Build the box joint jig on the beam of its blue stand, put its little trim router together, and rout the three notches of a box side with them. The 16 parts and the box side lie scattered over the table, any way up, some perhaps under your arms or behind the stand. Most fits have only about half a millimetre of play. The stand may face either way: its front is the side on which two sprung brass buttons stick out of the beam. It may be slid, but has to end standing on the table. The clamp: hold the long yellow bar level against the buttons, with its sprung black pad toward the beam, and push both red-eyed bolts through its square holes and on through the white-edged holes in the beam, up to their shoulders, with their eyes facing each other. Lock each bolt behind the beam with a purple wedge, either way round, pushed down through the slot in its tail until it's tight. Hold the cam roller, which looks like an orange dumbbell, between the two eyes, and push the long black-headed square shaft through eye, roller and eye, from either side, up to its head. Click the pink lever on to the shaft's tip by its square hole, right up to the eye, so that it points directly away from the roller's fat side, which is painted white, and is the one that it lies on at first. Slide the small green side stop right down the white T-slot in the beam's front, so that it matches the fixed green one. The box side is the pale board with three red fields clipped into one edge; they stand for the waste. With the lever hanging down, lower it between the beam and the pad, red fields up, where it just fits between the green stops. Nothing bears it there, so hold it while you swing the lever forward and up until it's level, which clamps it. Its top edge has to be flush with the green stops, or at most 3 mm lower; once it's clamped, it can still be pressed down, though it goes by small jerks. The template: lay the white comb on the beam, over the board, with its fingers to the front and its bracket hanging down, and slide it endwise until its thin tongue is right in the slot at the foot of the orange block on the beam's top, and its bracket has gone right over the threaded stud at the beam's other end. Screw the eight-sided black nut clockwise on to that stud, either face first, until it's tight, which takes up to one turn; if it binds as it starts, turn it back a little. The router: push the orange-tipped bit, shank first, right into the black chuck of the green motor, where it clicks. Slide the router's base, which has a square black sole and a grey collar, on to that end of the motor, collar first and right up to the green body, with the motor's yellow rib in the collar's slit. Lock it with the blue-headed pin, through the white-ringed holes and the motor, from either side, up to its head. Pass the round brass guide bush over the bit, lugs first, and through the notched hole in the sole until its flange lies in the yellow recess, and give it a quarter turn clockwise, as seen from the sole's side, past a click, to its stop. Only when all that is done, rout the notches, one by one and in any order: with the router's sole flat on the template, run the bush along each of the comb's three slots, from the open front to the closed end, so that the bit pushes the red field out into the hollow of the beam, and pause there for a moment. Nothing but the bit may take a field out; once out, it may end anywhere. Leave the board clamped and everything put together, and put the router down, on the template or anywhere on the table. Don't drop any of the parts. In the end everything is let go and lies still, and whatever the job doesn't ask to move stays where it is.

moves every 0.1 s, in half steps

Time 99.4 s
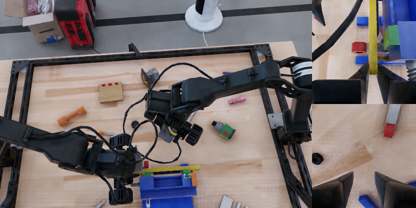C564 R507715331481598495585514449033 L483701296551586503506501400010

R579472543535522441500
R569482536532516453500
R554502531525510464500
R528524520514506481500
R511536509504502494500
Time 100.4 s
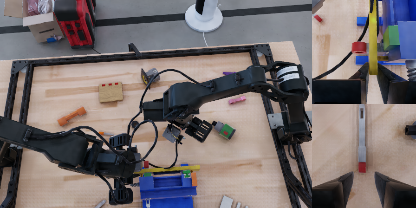C564 R520717339512598517581500442033 L483701296551586503506501400010

R500506500
R500512500
R502524502
R502532504
R502534504
R502534504
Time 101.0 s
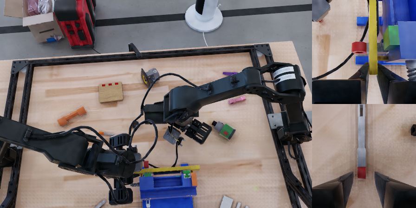C564 R520723339512598516581500442033 L483701296551586503506501400010

R502526504
R502520502
R500510500
R500504500
hold
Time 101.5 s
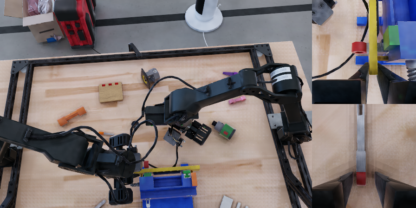C564 R520727339512598516581499442033 L483701296551586503506501400010

hold
hold
R500500500500500500467
R500502500500500498467
R500500500500500500480
R498500500500500500488
